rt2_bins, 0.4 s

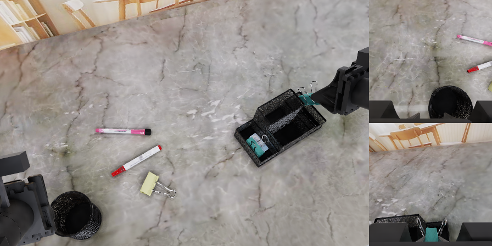R 421 -399 114, 79 35 -50, 27 -94 -23, 18. L 311 227 145, 57 -2 -82, -4 -100 0, 38. Camera 147 1 742, 42 -12 -90, -27 -96 0

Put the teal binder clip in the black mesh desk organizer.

0 128 127 123 127 129 128 255 128 128 128 128 128 128 125
